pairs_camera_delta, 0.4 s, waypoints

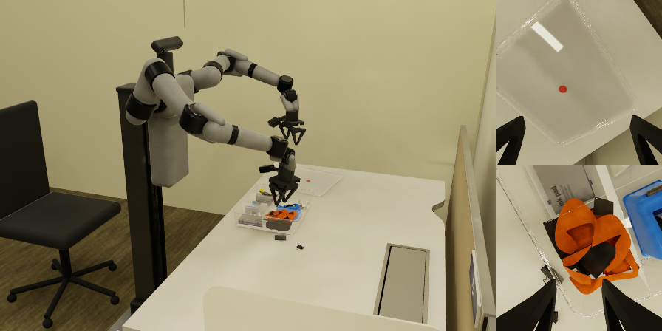R 116 126 1795, -14 90 41, 70 -20 69, 39. L 191 -114 2219, 0 94 34, -42 -31 85, 89. Camera 850, 0 -94 -34

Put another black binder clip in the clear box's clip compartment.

R: position x=+20 y=+13 z=-42 rotation rx=-3.8 ry=+28.1 rz=+7.0 grip=+1 | L: position x=+0 y=+0 z=+0
